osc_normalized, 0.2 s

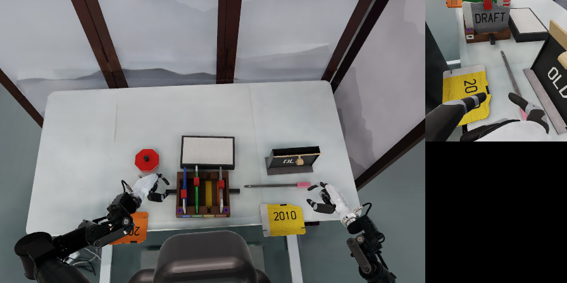R 354 -359 119, 21 81 -54, 98 -21 6, 30, tips -30 130 184, -36 175 192, -34 130 137, -57 132 135, -75 133 133. L 396 123 61, 0 -78 -63, 100 0 0, 28, tips 48 128 182, 54 172 190, 48 129 136, 70 131 131, 89 132 128. Camera 1 -12 1275, 43 -2 -90, -1 -100 2

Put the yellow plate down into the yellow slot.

[-0.211, 0.060, 0.144, 0.133, -0.005, -0.177, 0.22, 0.000, 0.000, 0.000, 0.000, 0.000, 0.000, 0.000, 0.000, 0.000, 0.000, 0.000, 0.000, 0.000, 0.000, 0.000, 0.000, 0.000, 0.000, 0.000, 0.000, 0.000, 0.26, 0.000, 0.000, 0.000, 0.000, 0.000, 0.000, 0.000, 0.000, 0.000, 0.000, 0.000, 0.000, 0.000, 0.000, 0.000]
